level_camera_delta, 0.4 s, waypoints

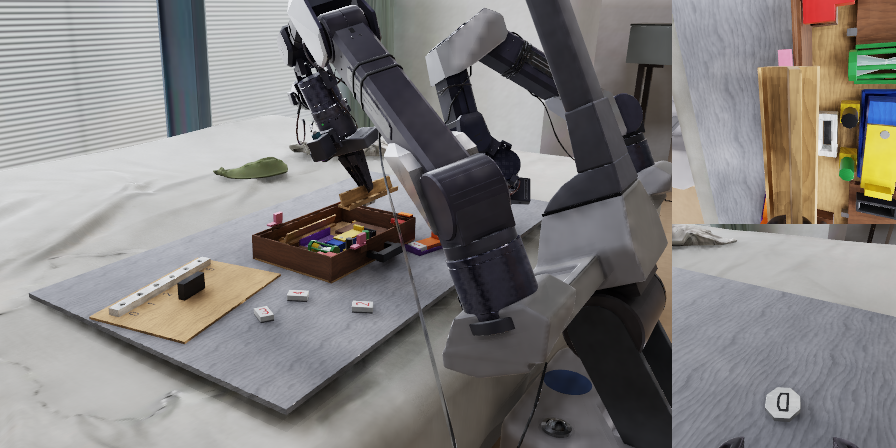R 311 374 1230, 13 61 78, 99 -1 -16, 42. L 47 287 1055, 42 91 1, -73 33 59, 3. Camera 436, 0 32 95, 100 0 0

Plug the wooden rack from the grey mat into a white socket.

R500500500500500500501 L501551504494498496497
